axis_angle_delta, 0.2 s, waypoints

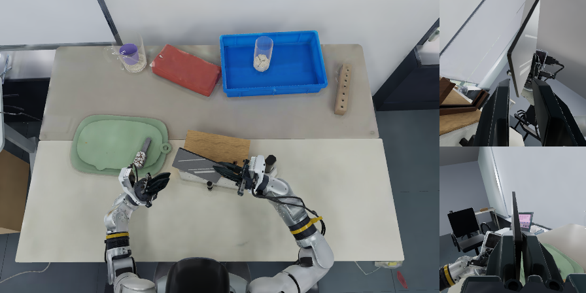R 312 -29 264, 30 92 23, 94 -25 -24, 5. L 304 112 193, 35 -78 53, -83 0 56, 17. Camera 56 -44 1085, 35 1 -94, 1 -100 -1

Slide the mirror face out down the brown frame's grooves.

right position: 1.4 -1.3 0.1; rotation: -0.56 -0.83 0.00 10.3; gripper: 0.0
left position: 2.3 -0.2 -0.1; rotation: 0.95 -0.30 -0.05 11.6; gripper: 1.7
